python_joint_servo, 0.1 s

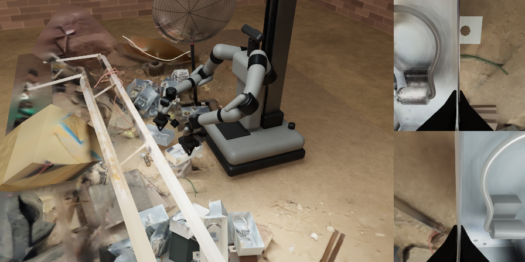R joints -9 43 -24 -109 -65 -17 -84, 454 -212 139, 13 -15 -98, 70 71 -2, 2. L joints -56 43 -80 -96 -38 -18 -61, 379 117 174, -2 1 -100, -35 94 1, 2. Camera 832 1502 1317, -28 -78 -56, -94 34 0
right.servo_j([-0.165, 0.753, -0.415, -1.907, -1.131, -0.302, -1.458])
right.gripper.move(0.002)
left.servo_j([-0.985, 0.756, -1.391, -1.676, -0.660, -0.307, -1.057])
left.gripper.move(0.002)

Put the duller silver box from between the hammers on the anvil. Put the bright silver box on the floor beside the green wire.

right.servo_j([-0.172, 0.753, -0.407, -1.913, -1.125, -0.299, -1.452])
right.gripper.move(0.000)
left.servo_j([-0.997, 0.762, -1.387, -1.684, -0.654, -0.315, -1.052])
left.gripper.move(0.000)
